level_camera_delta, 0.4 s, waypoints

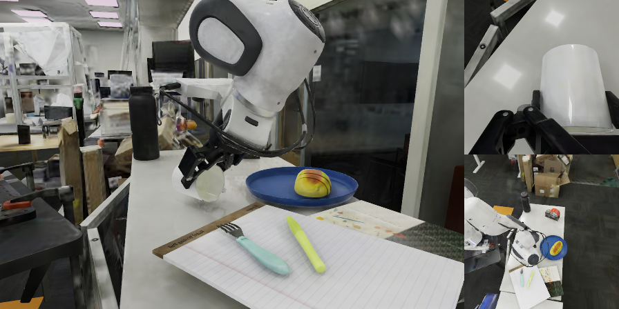R -61 182 602, -47 76 45, 69 0 72, 70. Camera 238, 0 22 98, 100 0 0

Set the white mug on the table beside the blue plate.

R499514507502503502460
